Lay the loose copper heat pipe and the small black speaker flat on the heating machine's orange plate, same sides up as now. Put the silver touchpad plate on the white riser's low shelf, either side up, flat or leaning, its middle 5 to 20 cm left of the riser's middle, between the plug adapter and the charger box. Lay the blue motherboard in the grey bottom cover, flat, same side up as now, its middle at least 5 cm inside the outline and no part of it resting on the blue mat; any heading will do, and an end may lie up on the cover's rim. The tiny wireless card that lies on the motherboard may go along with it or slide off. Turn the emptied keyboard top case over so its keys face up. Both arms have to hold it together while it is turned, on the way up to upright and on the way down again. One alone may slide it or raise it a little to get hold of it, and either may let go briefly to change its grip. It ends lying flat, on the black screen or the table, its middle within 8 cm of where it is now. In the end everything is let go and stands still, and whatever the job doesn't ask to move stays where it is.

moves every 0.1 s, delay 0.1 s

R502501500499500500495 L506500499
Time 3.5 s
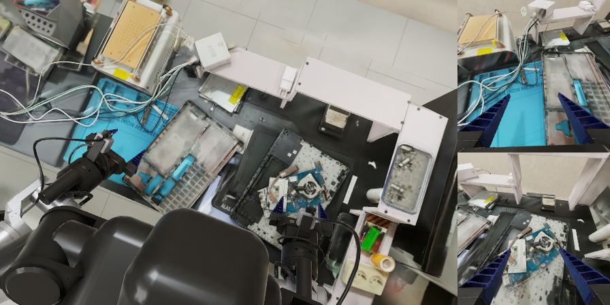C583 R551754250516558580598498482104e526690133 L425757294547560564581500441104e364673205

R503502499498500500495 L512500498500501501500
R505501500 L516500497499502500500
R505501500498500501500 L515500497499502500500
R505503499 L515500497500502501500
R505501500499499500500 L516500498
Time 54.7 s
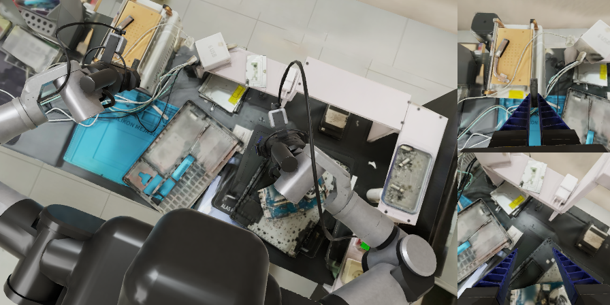C583 R531750297487585550596499526075e584682218 L429741343518583553594500466016e369663268

R509503490499497499500 L501500515
R509503489499497500500 L501500515
R509503489499496500500 L501501515
R509504489499497500500 L501501515500501500490
R508503489499497500500e505499487 L501501515
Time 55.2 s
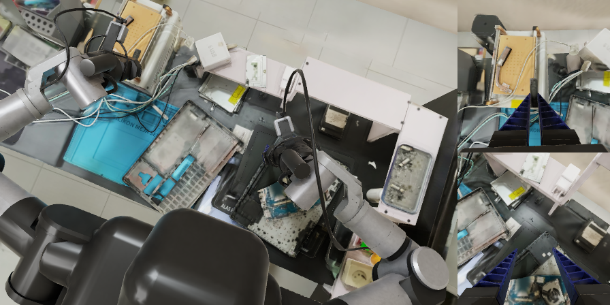C583 R536752291485586548594499533075e588680212 L430742351519583552594501466016e372666271

R505502493 L500500510
R506502494500498500500 L501500509
R508502491499497499500 L502500512
R510503489499497499500 L502500515
R508503490499497500500 L501500515
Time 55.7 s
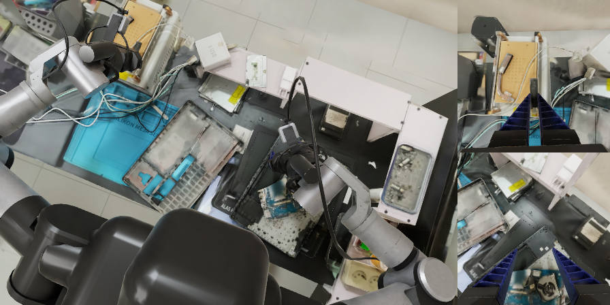C583 R539753287483587546592498538075e590678207 L430742358519583552594501465016e376669274

R509504488499497500500 L501501515
R509504489499497500500 L501501515
R509504489499497500500 L501501515
R509503490499497499500 L501500515500501499490
R506502493 L501500509
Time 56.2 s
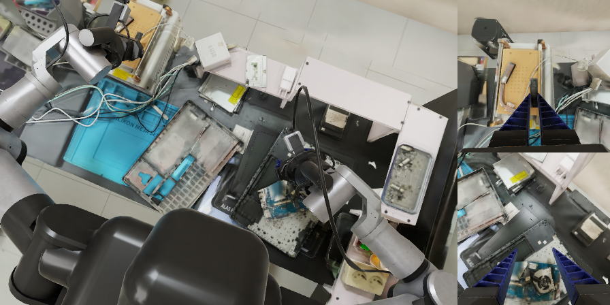C583 R544754281481588544590498543075e593674202 L430742365520583552593500465016e380671278

R505503493499498500500 L500500510
R507504490499496500500 L502501512
R511504488499497500500 L501501515
R511504489499497500500 L501501515
R510504489499497499500 L501501515
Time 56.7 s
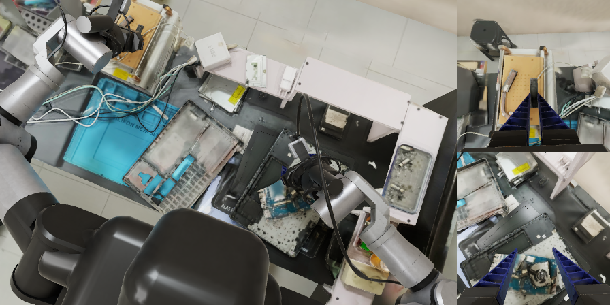C583 R546755278478588542588499548075e595671199 L430743370520583552593500464016e384672280

R510505489499497499500 L502501515
R509505488499497500500 L501501515
R510504488499497500500 L501501515
R507503493 L501500509
R507504493499499499505 L501503507
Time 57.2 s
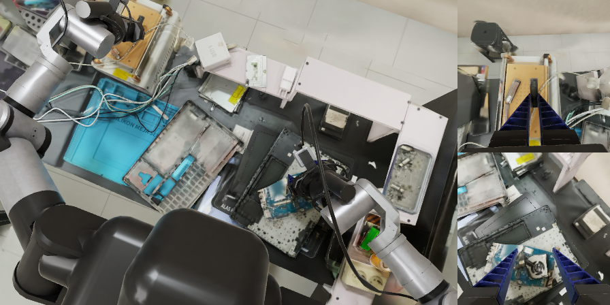C583 R551757272476589540585499553075e596667194 L431743378520583552594500465016e390674284

R509504490499497500505 L501507509
R511505487498497500500 L502508511
R512506489499497499500 L501507511
R510506489499497499500 L501507511
R512505488498497499500 L501508510
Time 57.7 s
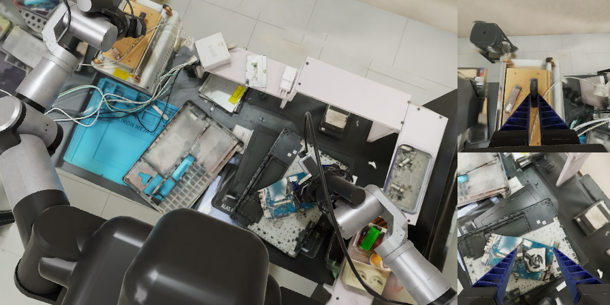C583 R555759267474589537581499559079e597664191 L431747383520583552593500464016e396676287

R511505488499497500500 L501508510
R510504490499498500500 L501506509
R508508491 L501504505
R508510493500498499500 L501504502
R508513491 L501505500
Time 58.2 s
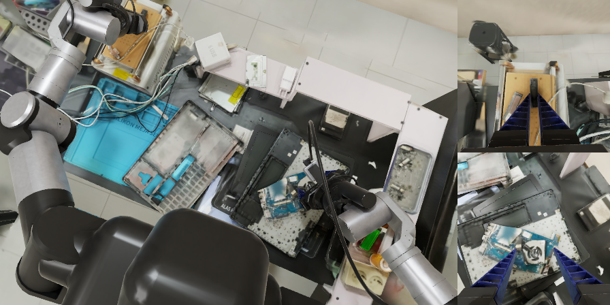C583 R558762263473590535578500562079e597662189 L431750386520583552594500465016e401677289

R508513492499498500500 L501505500
R507511493 L500504500
R507510494499499499500 L500504500
R506510493 L501504500
R505508495 L501503500
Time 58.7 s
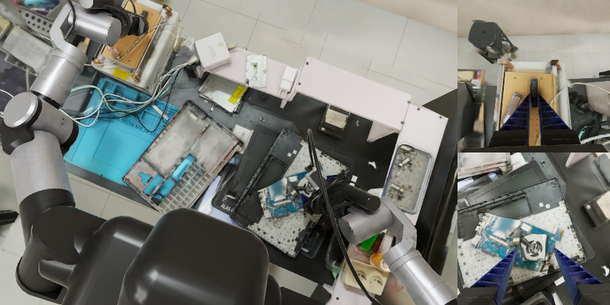C583 R561767260472590533576500565079e597663188 L431752386520583552594500465016e402678289

R503504497 L501501500500501500514
L501500500500501500511
L501500500500500500508
hold
hold
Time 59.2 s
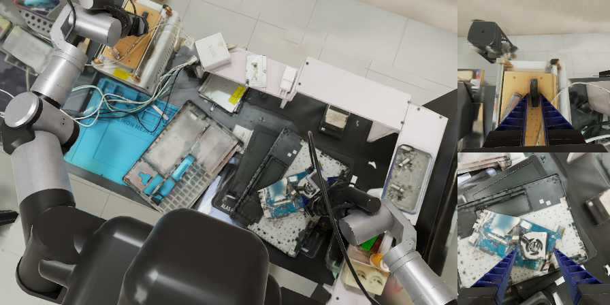C583 R562768259472590533576500565079e597663187 L431753386520583552593500464026e402678289

hold
L500496500
L500492499
L498490499
L497492499
L497494498
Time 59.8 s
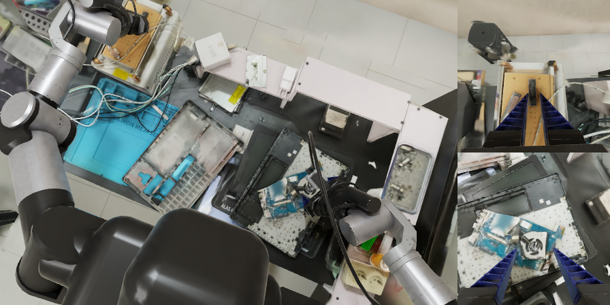C583 R562768259472590533576500565079e597663187 L432750385520583552593500464026e400677289

L497494498
L497494498
L497494498
L497495498
L497496498
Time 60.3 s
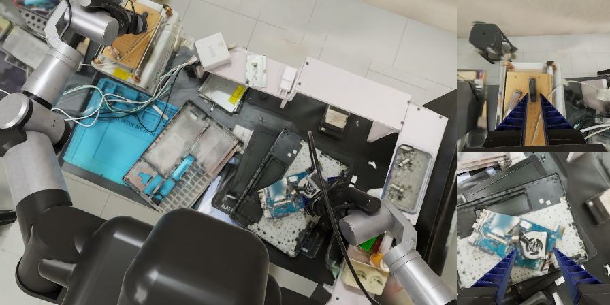C583 R562768259473590533576500565079e597663187 L431747384520583552593500464026e398676288

L497496498
L497495498
L497495498
L497496499
L496496498
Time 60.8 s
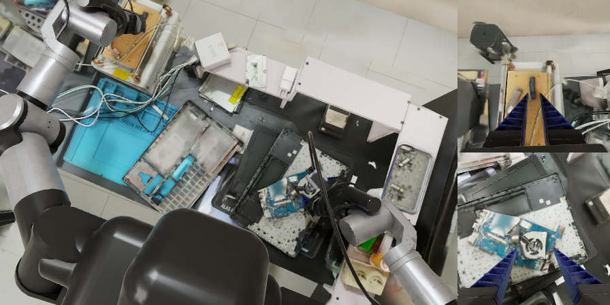C583 R562768259473590533576500565079e597663187 L431745383520583552593500464026e396675287

L496495498
L497495498
L498496498
L498497499
L498499500
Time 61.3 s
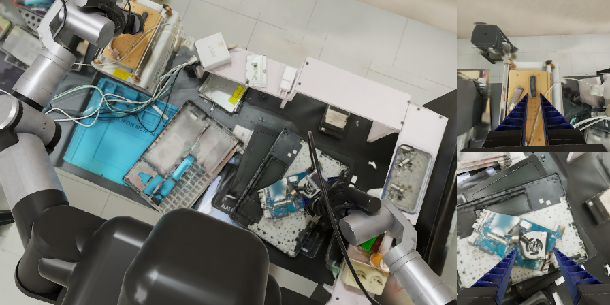C583 R562768259473590533576500565079e597663187 L430743382520583552593500464026e394674287

hold
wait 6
R500502500
R500505500
R499507500
R499504500
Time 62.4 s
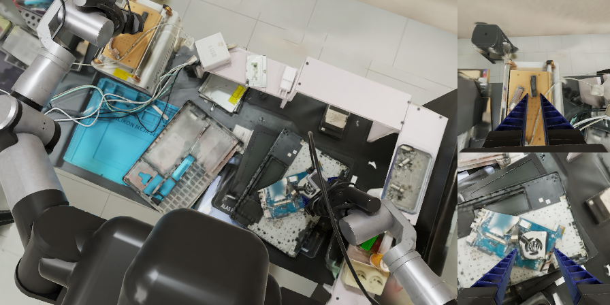C583 R562770259473590533576500565079e597664188 L430743382520583552593500464026e394674287

R499504500
R499505500
R499507499
R499504500
R499504500
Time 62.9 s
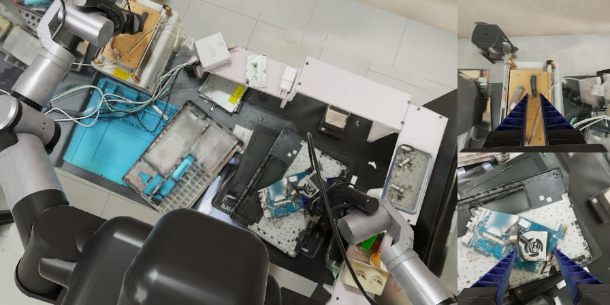C583 R562772258473590533576500565079e596666188 L430743382520583552593500464026e394674287

R499505500
R499507499
R499504500
R499504500
R499505500
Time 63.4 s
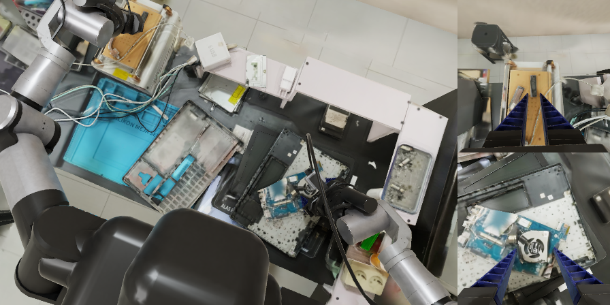C583 R562774258473591533576500565079e596667188 L430743382520583552593500464026e394674287

R499507500
R500500500
R500500500
R500499500
hold
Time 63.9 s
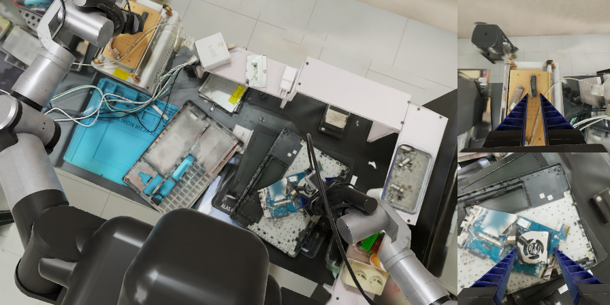C583 R562775259472590533576500565080e596668188 L430743382520583552593500464026e394674287

R499499499
R499499498
R498499499500500500460
R498499500500500500460
R498499500500499500473
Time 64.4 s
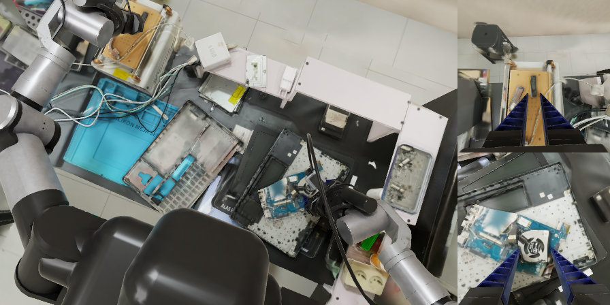C583 R562774258473591533576500565063e596667188 L430743382520583552593500464026e394674287

R499500500501499500481
R499500500501500500481
R499500500500500500481
R499494500
R499489501
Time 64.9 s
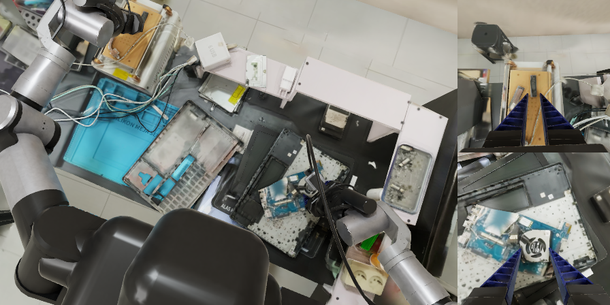C583 R562774257473591532576500565059e596666187 L430743382520583552593500464026e394674287

R500479503
R500471503
R500480503
R498493503
R498499501
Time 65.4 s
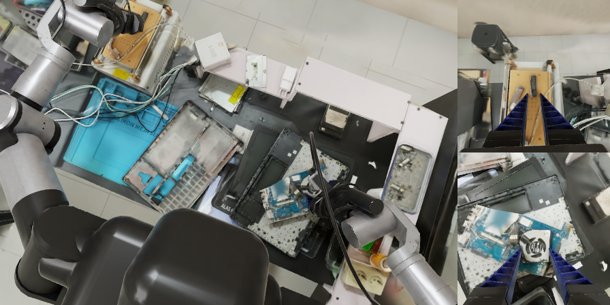C583 R562766258473591532576499565059e597661187 L430743382520583552593500464026e394674287

R499499501
R499499501
R499499501
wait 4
R494500503 L499499496499499500500
R489500505500498500490 L499498493498497500500
R485499506500497500490 L499498492498496500500
R486499506500497500490 L499498492498497500500
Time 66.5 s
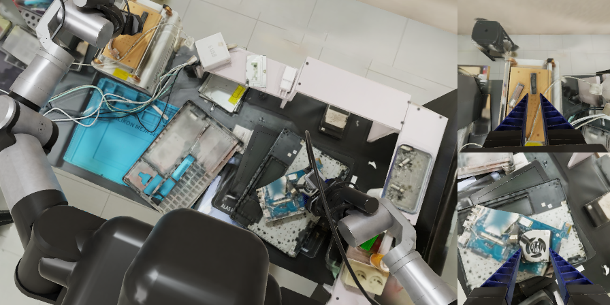C583 R559766259472591532575499566059e597662188 L429742380519584551595499468026e393673286

R485500505 L499498492498497500500
R486500505500497500490 L499497492498496500500
R486500505500497500490 L499498492498497500500
R488500505 L499498494498498500500
R488500504500498500490 L499498493498497500505
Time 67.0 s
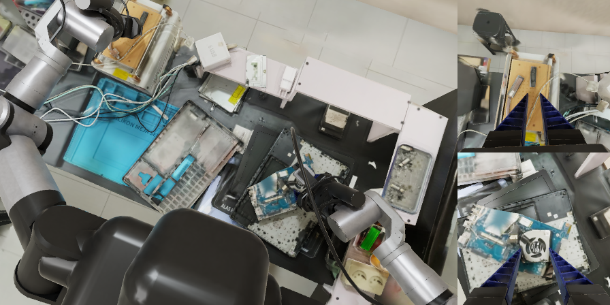C583 R552765262471590531572499569059e596666191 L428741376515586548597497474026e390672285

R486500504500497500490 L500497492498496499505
R485500505 L499498492498497500500
R486501505500497500490 L499498492498497500500
R486500505500497500490 L499498492498496500500
R487500505500497500490 L499498493498496500500
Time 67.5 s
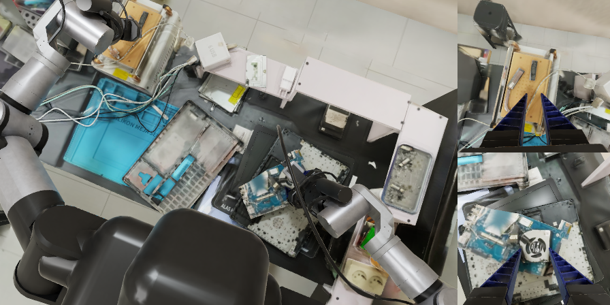C583 R545765264470590530570499572059e595670195 L428741372513588546598495482031e389671285

R486500505 L499498493498497500500
R488501504500498500490 L499498494498497500500
R488500504500497500490 L499498493498497500500
R487500504 L499497492498497499500
R486500505500498500490 L499497492498497499500
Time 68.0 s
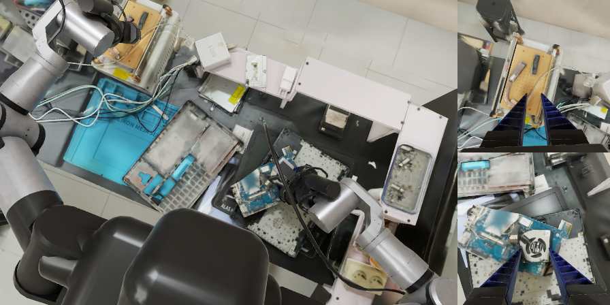C583 R539765267468590529567500574059e594674199 L427740368510590543599494489031e388670284

R486501505500497500490 L499498492498496500500
R487500505 L500498492498496500500
R487500505500498499490 L499498492498497500500
R486501505500497500490e493512508 L499498492498497500500
R487500505e494511507 L499498493498497500500
